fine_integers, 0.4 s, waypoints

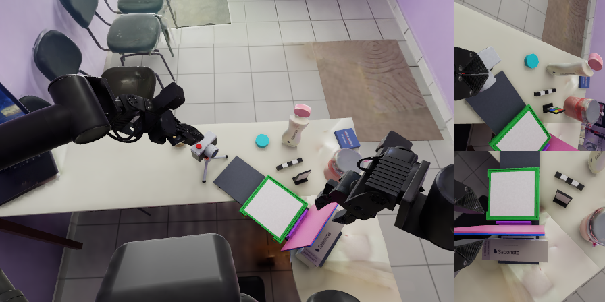R 234 -320 280, 2 5 -100, -66 -75 -5, 35. L 477 -2 218, 13 -63 -77, -98 -21 0, 0. Camera 81 -72 919, 45 -2 -89, -4 -100 0
23420,-32046,27976,-28893,10895,-82,3525,47741,-162,21788,20248,-16392,7343,0

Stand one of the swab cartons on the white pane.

23693,-32185,29845,-28885,10911,-255,3602,47732,-164,21778,20256,-16384,7354,0
